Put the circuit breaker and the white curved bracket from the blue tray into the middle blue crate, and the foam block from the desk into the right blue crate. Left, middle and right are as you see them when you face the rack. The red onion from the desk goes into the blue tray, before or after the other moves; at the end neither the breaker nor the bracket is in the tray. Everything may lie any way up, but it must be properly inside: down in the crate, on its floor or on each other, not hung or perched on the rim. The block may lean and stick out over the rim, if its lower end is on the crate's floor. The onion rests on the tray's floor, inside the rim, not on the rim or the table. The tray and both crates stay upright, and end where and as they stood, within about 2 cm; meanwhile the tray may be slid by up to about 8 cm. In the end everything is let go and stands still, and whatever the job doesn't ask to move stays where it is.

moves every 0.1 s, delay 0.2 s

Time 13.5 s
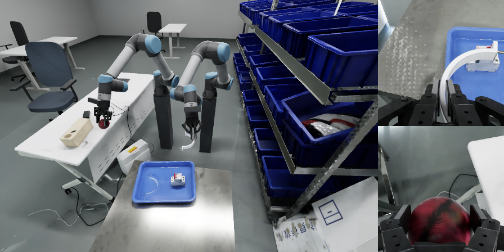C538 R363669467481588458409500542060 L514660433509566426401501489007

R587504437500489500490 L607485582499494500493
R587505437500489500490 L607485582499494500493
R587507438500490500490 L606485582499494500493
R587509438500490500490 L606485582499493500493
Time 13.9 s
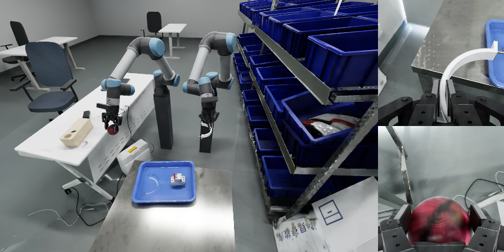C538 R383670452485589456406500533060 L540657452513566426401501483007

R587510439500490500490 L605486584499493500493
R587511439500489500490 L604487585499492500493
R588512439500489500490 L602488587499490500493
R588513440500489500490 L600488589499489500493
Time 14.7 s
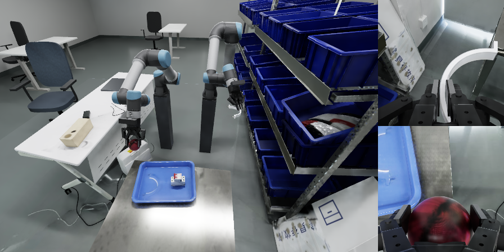C538 R425675422493589454401500516060 L590650493524565428405500468007

R574513451499491501490 L587494603499481499493
R565512457500492501490 L585495605499479499493
R550509467500494501490 L581497608499477499493
R538507475500496500490 L578498610499475499493
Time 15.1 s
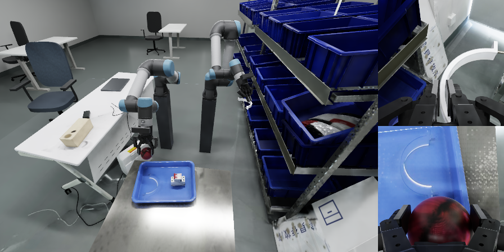C538 R444678409497588453400500508060 L612648517535564432411500455007

R524505484 L575500613499473499493
R514504491 L572501615499471499493
R508503495 L568501618499471499493
R504502497 L565502620499470499493
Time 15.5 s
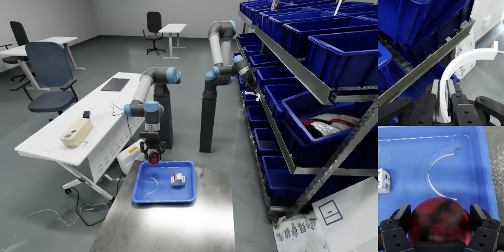C538 R452680404498588453400500504060 L633647547551563441424501434007

R503502499 L561502622499471498493
R502501499 L559502623499471498493
L555503625499473498493
L552502626499474498493
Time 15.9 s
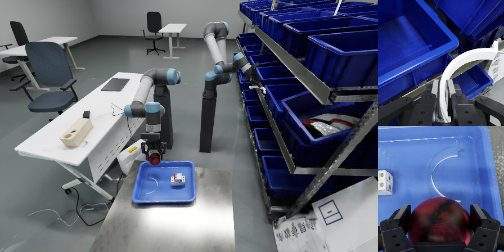C538 R453680403498588453400500504060 L647647573563562453440501420007

L548502627499475498493
L545502628499476498493
L542503629499477499493
L540503630499479499493
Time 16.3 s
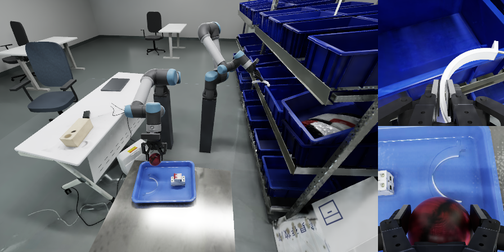C538 R453680403498588453400500504060 L660648603573560468459501409007

L537503630499480498493
L535502631499481498493
L532502632499482498493
L530502633500483498493
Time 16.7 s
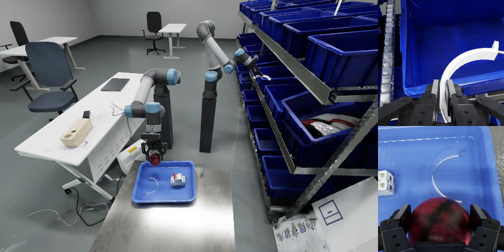C538 R453680403498588453400500504060 L670649634578559481476500403007

L528502633500484498493
L526502633500485497493
L523502625500486498493
L521503617500488498493
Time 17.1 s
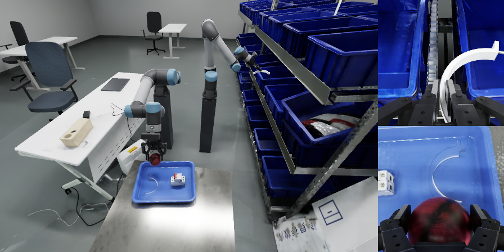C538 R453680403498588453400500504060 L677649666581558492490500400007

L518503600500490498493
L516502586500491498493
L512502565500493499493
L510502548500495499493
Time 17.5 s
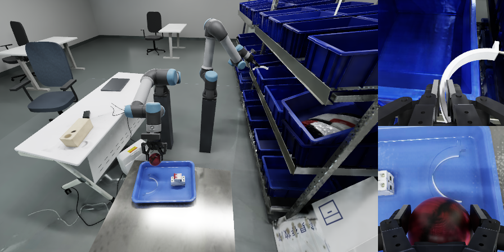C538 R453680403498588453400500504060 L681650692582557500500500400007

L507501531500497499493
L505501518
L504501510
L503501505
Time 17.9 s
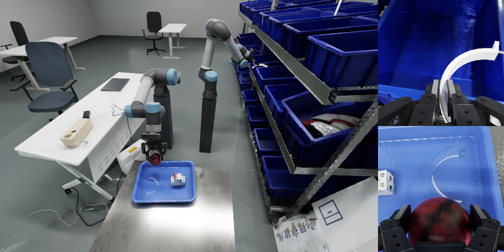C538 R453680403498588453400500504060 L683650703583556504504500400007

L503501503
L502501501
hold
hold
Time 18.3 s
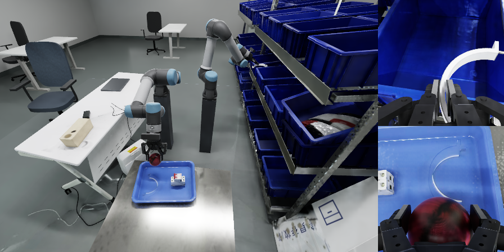C538 R453681403498588453400500504060 L684650705583556504505500400007

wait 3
R499504496499500500490 L505502499
R499508492498500500490 L511504498
R498519484496500500490 L528509497
R498529477494500501490 L544514496
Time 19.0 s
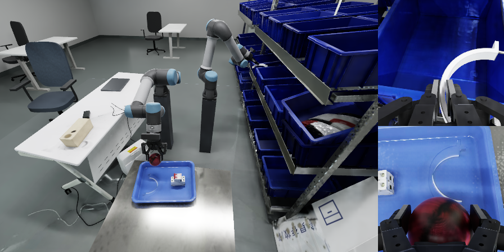C538 R453680403498588453400500504060 L684650705583556504505500400007

R498534477494500501490 L562520495
R498535479495500500490 L576525494
R498533485496500500490 L583533493500500503493
R498531490 L586539493499500505493
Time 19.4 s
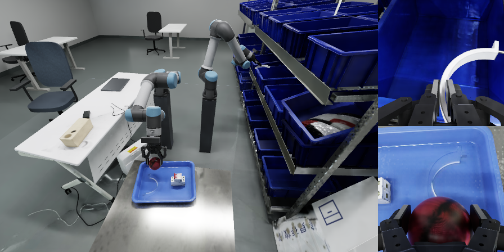C538 R453686398498586449400500504060 L695654704583556504504500400007

R498528494 L583550494499500510493
R498525496 L578559495499500514493
R498520497 L568569496499500519493
R499515498 L560576497499500522493
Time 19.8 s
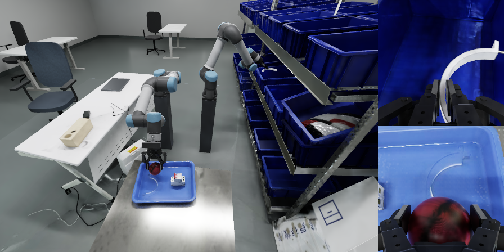C538 R453692396498585447400500504060 L716663703580560504504500400007

R499511499500500500525 L549575498499500523493
R499508499500500500525 L540573499499500523493
R499507499500500500525 L531564499499500521493
R499507500501500500525 L524556499499500518493
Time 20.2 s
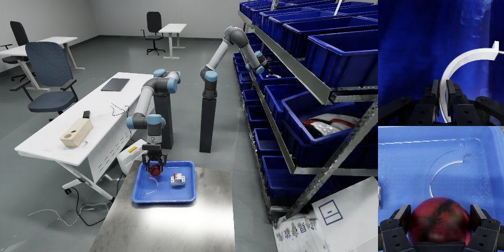C538 R453694395498585447400500504062 L731683702567575503504500400007

R499506500501500500520 L518549499499500515493
R499504500501500500505 L514544498499500513493
R499502500 L512541498500500512493
L510540498500500512493
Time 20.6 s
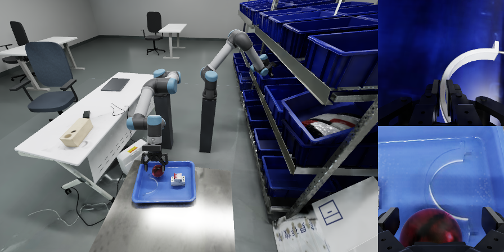C538 R453696395498585447400500504085 L735694702557582502504500400007

L508533498500500510493
L506528498500500508493
L504519499500500505493
L502513499500500503493
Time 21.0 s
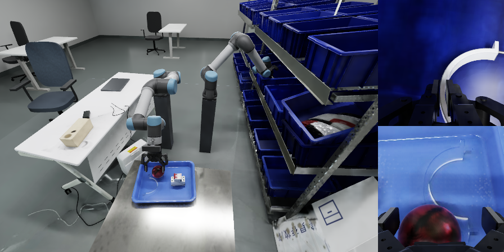C538 R453696395498585448400500504085 L738702702549587502504500400007

L501509499500500502528
L500507499500500502528
L499506498500500502528
L499505498500500502528
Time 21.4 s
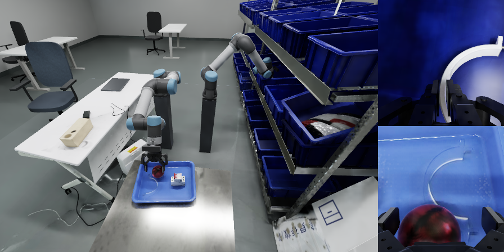C538 R453696395498585448400500504085 L739704702548588502505500400008

L499505498500500501523
L499503499500500501508
hold
hold
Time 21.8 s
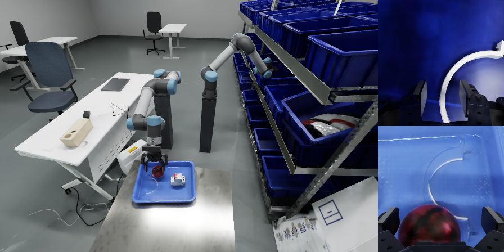C538 R453696395498585448400500504085 L738706702547588502504500400035

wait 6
L501499500
hold
hold
hold
hold
R500494503 L498494500500500498500
R500488505 L496489500500500497500
R500470513 L489473500500500492500
R501454520 L482458500500500488500
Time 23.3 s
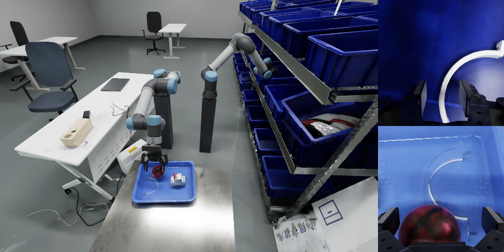C538 R453695396498585448400500504085 L738705702547588502504500400035

R497442527 L470436499500500480500
R492436532 L459419498501501474500
R478443535 L445409495501502469500
R465453537501500500500 L433403492501503467500
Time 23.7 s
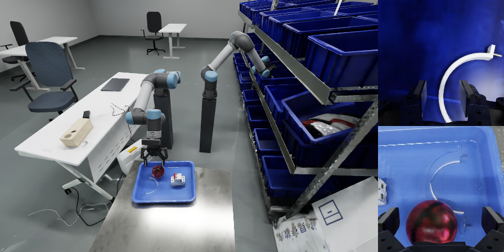C538 R453684400498585448400500504085 L734694701557582502504500400035

R443467541502500500500 L419409484501505470540
R425479545503500500500 L407417476501506474540
R408488549504500500500 L397432465500507482540
R396493553504500500500 L390445456500508488540
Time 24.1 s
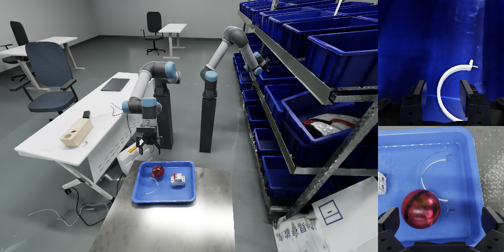C538 R443673409498586449400500504085 L718672699577564501501500400035

R389496556505500500500 L391456442500509494540
R386497557505500500500 L394464431500509497527
R384498558505500500500 L408472414500510499512
R384500559504500500500 L420477401500510500509
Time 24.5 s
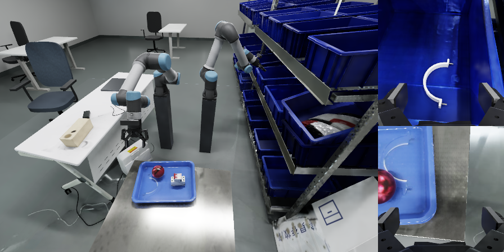C538 R418672422498588452400500504085 L693658687582556495495500400075

R384502560504500500500 L436483390500510500505
R385504561504500500500 L448487383501509501500
R385507562503500500500 L456489378501509501500
R386509563 L461490376501509501500
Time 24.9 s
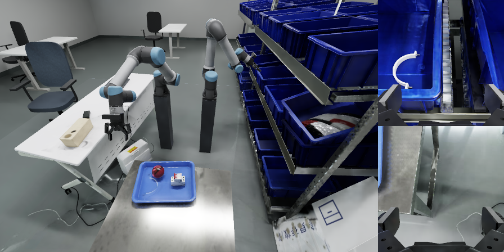C538 R390672436498589455400500504085 L675652663582556489486500401085

R387511564502500500500 L463491375500509501500
R387513564 L465491376500509501500
R388516565 L467492383500508501500
R388518566501500500500 L469493390500508500500
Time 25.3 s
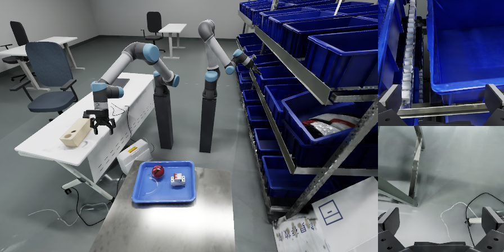C538 R363674451498590457400500504085 L667649632580557483479500402085

R389520566 L474494406501507500500
R390522567 L477495420501506500500
R391523567 L483497440501505500500
R392525567 L487497456501503500500
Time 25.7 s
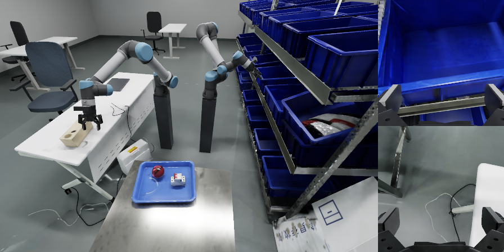C538 R336677466498590457400500504085 L660647606579557478473500404085

R398525564 L492498472
R405525560 L495499484
R418522551 L497499492
R429519543 L498500496
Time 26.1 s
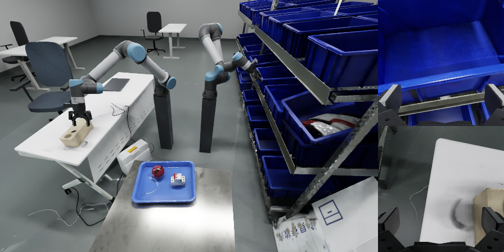C538 R311682482498590457400499504085 L657647596578557476471500404085

R446515533
R460512524
R474509515
R485507509
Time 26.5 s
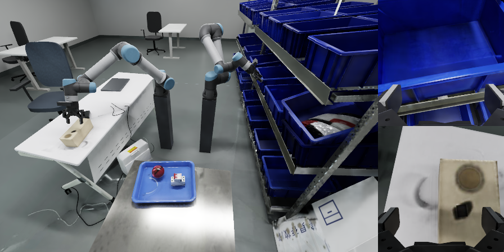C538 R295685492498590457400499504085 L657647595578557476470500404085

R491506505
R495505502
R497505501
R498505500
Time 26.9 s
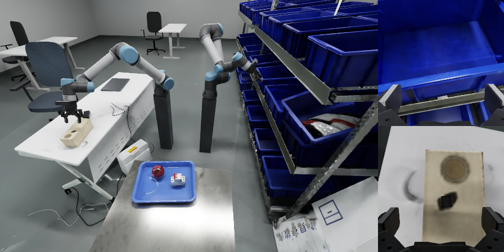C538 R292686494498590457400499504085 L657647595578557476470500404085

R499504500
R499503500
hold
hold
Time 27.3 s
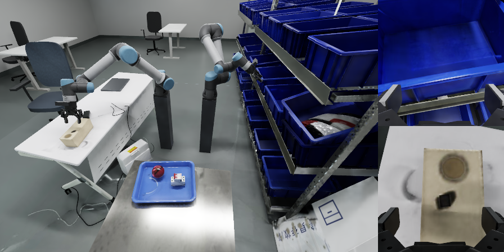C538 R291687494498590457400500504085 L657647595578557476470500404085

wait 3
R507502501 L498500495500502500500
R514505502 L495500490500504500500
R529512504500501500500 L488499475500509501500
R544517505 L481499461501513501500
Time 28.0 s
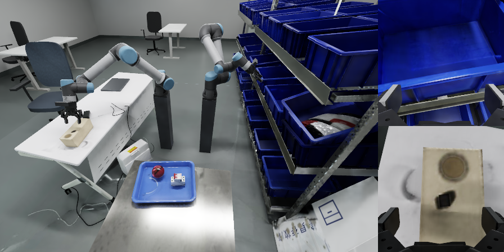C538 R291688494498591458400500504085 L657647595578557475470500405085

R546521504 L469498439502520502500
R544524504500502500500 L460497422502526503500
R533525503 L451497406503531503500
R524526502 L445496395503535503500
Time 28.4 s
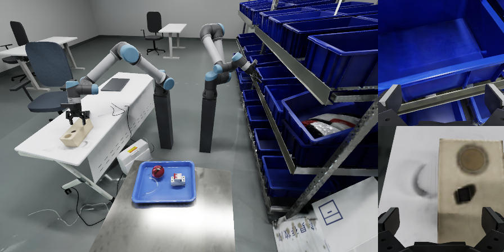C538 R301694495498591458400500505085 L650647582573559465456501410085

R516524501 L439497389504536503500
R510522500 L435498386504536503500
R507517500 L431500385504534503500
R505512500 L428501386504532504500
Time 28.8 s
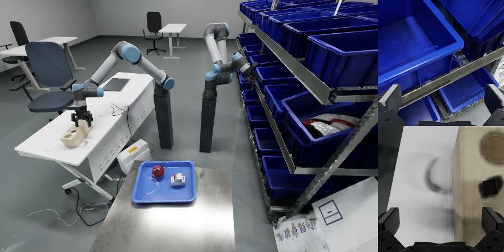C538 R305699496497590457400500506085 L639646560560562449435502424085

R509507499 L425503388504530504500
R514505499 L422505390504528503500
R520504499 L420507392504525503500
R524503499 L418508393504523503500
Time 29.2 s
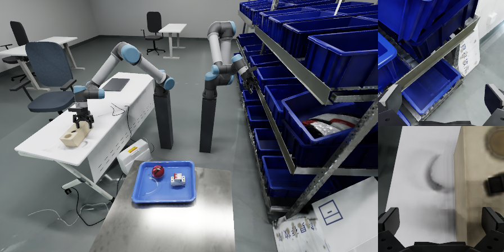C538 R306701496497590457400500506085 L622647533543565438417502444085

R528504499 L415510395504521503500
R529505499 L413511397504520503500
R529506498 L411513400504518502500
R528507498 L410515402504516502500
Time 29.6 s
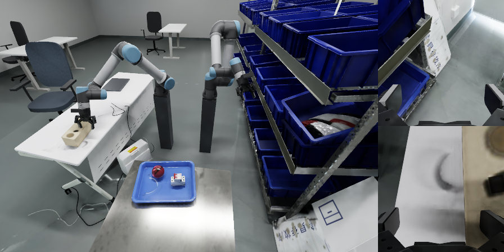C538 R312703495497590457400500506085 L600649505528569433407501463085

R527509498 L408517404505514502500
R526510498 L406518405505512502500
R526509498 L405519407505510502500
R527508498 L403520409505508501500
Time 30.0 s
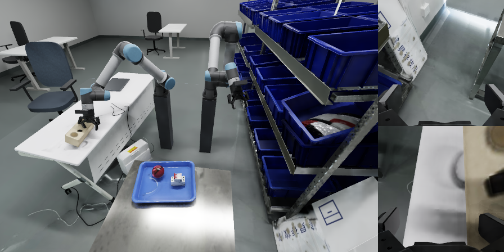C538 R317705495498591458400500506085 L582653484519571433404501473085

R530503498 L402521411505507501500
R532498498 L402522412505506501500
R534493498 L401522412505506501500
R535490498 L401523413505505501500
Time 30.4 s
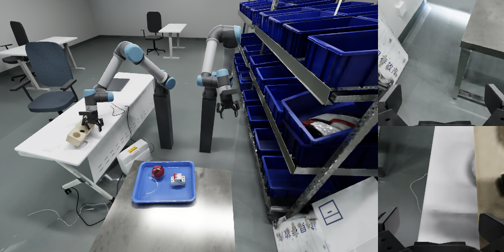C538 R324707495498591458400500506085 L559657463514574435402501480085

R532483498 L401523413505505501500
R528478498 L401523413505505501500
R521470499 L401523413505505501500
R514465499 L402523414505505501500
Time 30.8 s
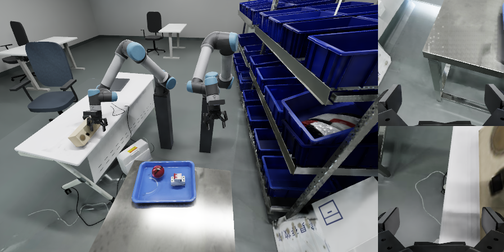C538 R331705494498591458400500506085 L536662441510577437401501484085

R504457499 L402523414505505501500
R495452499 L402523415505505501500
R480456498 L408522421505505501500
R467461496 L413521426505505501500
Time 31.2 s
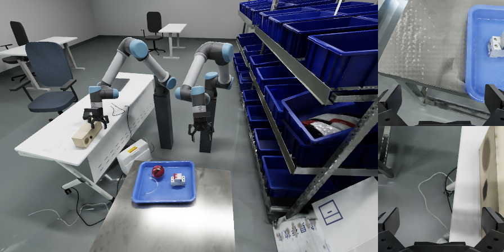C538 R334697494498591458400500506085 L510668418507580441401500489085

R448469494 L426519438504504501500
R434474492 L436517447504503500500
R432480492 L451513461503503500500
R433485492 L463510471
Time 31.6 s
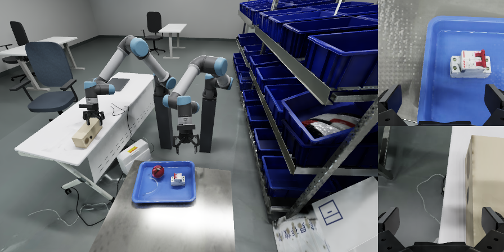C538 R325690493498591458400500506085 L494672403505582443400500492085

R446489494 L475507482
R458492496 L484505490
R473494497 L490504495
R483496499 L494503498
